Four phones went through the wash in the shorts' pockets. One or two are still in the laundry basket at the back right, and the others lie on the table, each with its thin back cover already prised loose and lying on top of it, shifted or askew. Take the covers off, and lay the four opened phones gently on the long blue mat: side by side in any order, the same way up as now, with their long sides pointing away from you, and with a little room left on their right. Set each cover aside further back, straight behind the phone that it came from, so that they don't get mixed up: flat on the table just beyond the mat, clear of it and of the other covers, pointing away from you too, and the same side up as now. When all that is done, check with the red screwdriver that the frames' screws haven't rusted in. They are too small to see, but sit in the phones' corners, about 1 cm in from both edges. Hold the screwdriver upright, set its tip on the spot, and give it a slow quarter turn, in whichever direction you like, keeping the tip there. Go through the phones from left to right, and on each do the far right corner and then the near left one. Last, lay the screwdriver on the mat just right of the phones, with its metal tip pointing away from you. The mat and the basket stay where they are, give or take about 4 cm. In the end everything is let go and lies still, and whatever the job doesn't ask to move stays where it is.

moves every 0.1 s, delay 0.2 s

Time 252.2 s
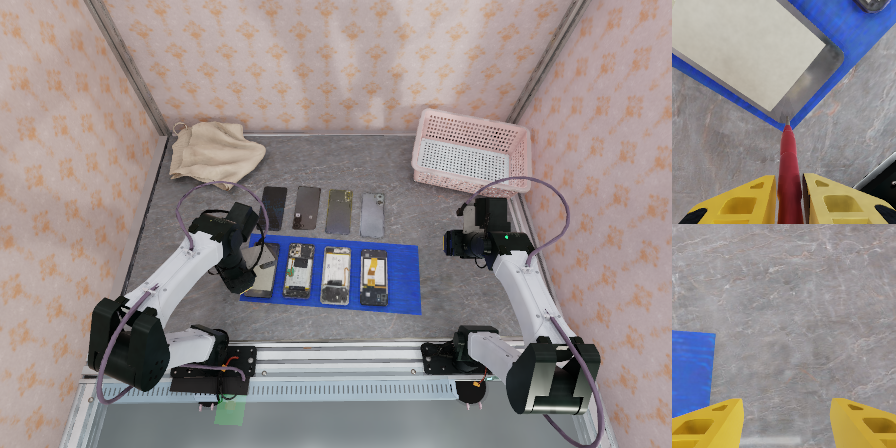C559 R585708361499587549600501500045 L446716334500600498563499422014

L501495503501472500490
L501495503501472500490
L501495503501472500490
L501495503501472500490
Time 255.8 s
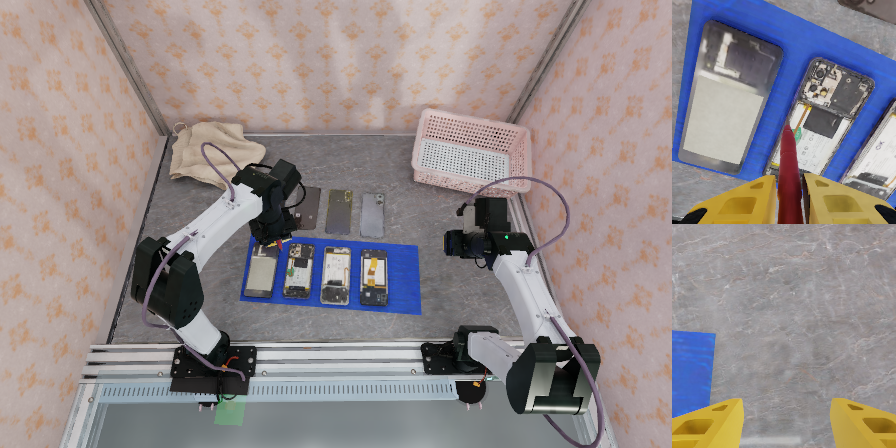C559 R585708361499587549600501500045 L471705360502600507595496531014

L533497517502504498490
L527497513502503498490
L523496511502502498490
L517496509
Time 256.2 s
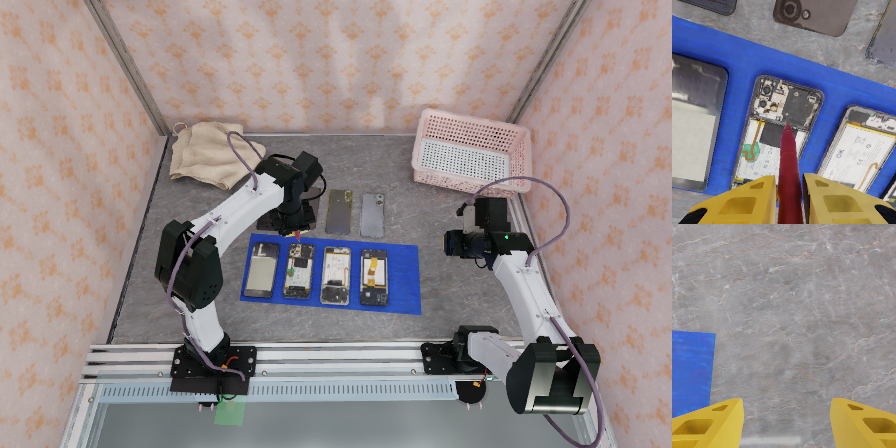C559 R585708361499587549600501500045 L481706366504600508597495525014

L514500506501501499490
L511502503500501500490
L511504502499501500490
L512505503
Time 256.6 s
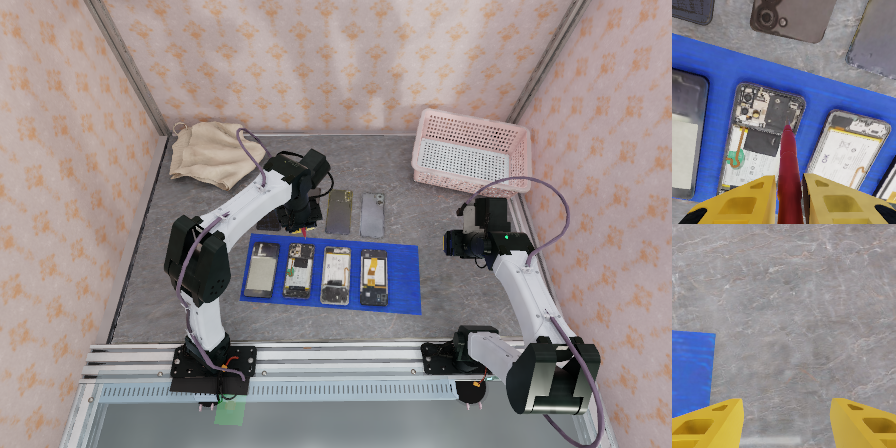C559 R585708361499587549600501500045 L483707367504600508597495523014

L511504503499501500490
L512504503
L511502503
L510500503
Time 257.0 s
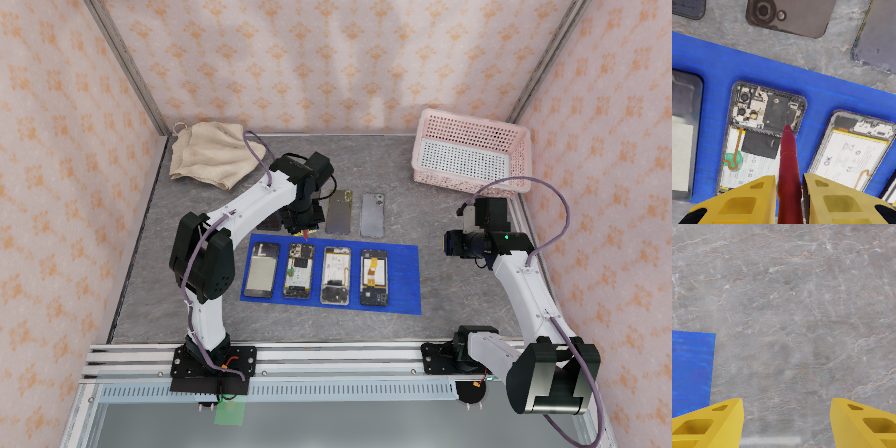C559 R585708361499587549600501500045 L484709367502600506597497523014

L509497503
L509497503
L508497503
L509497504
L509497503
L508497503
L509497504
L508497503
L508497503
L508497504
L508497503
L509497503
L509497503
L508497504
L508497504
L508497503
L509497503
L508497504
L508497504
L508497503
L508497503
L508497504
L508497504
L508497504
L511499505
L513500506
L515502506502501499490
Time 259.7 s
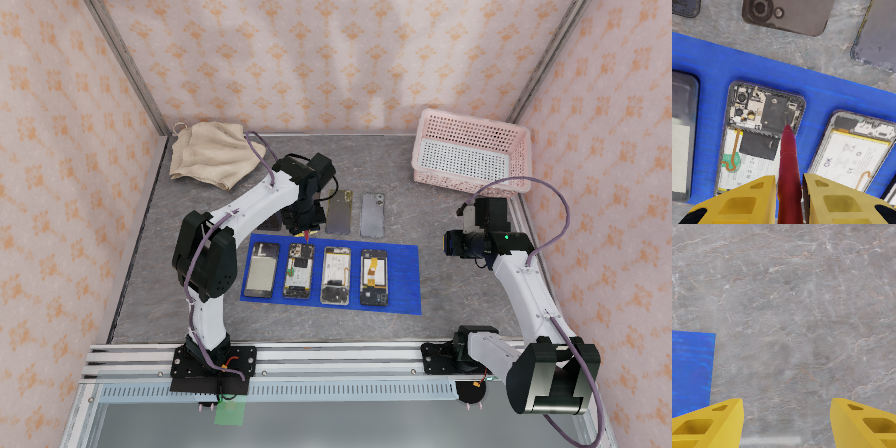C559 R585708361499587549600501500045 L485710367502600505598497522014

L513502505
L511500505
L508498506
L507497506502499498490
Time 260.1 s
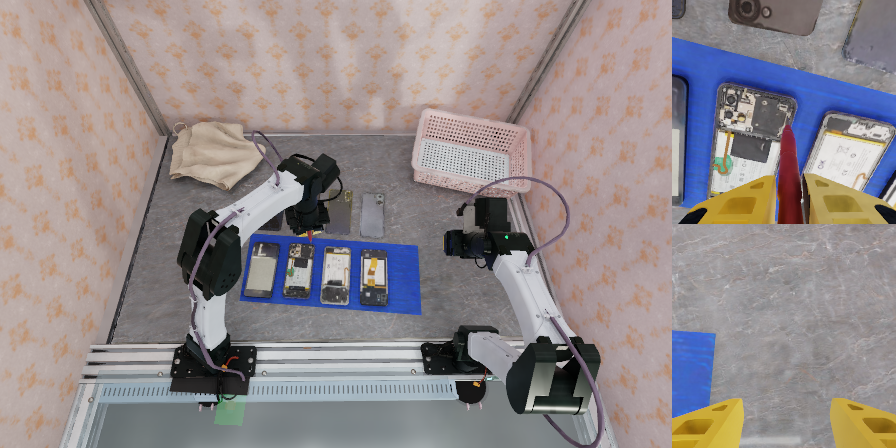C559 R585708361499587549600501500045 L487711368501600504598498520014

L507497506502499498490
L506498505
L506499505
L506499504
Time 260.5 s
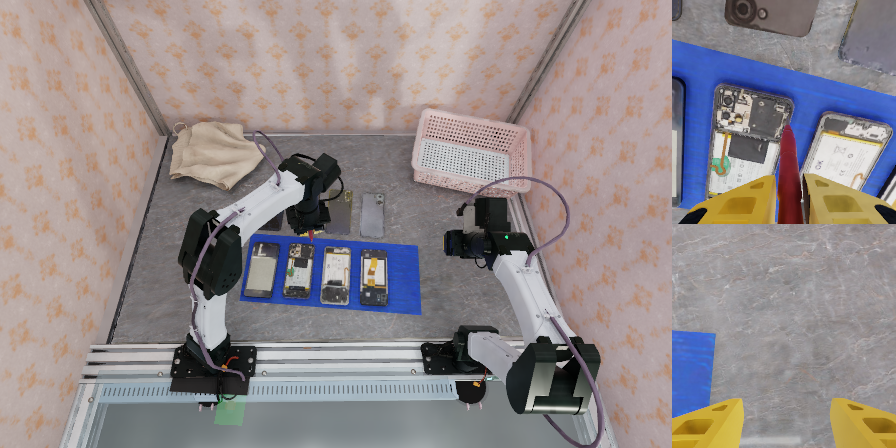C559 R585708361499587549600501500045 L488711368502600505598497520014

L506499504
L506499504
L506499504
L506499504
L505498504
L505498504
L504499503
L503499502
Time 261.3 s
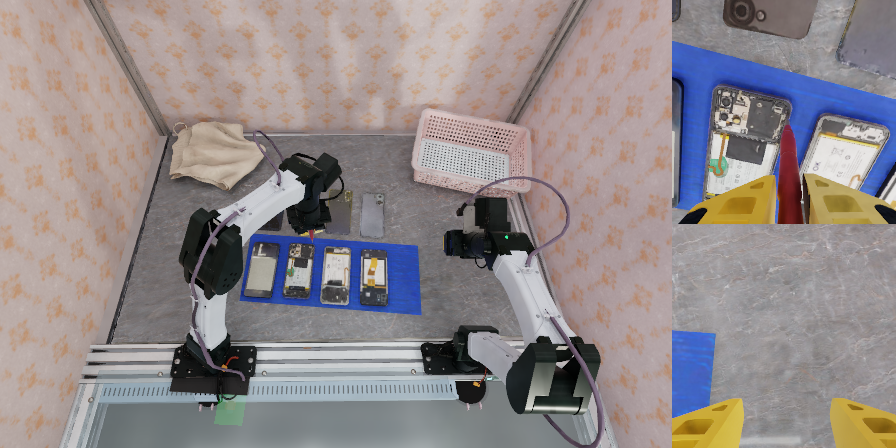C559 R585708361499587549600501500045 L488711369502600505598497521014

L503500502
L503500502
L503500502
L503500502
L503500502
L503500502
L503500502
L502499502
L502499501
hold
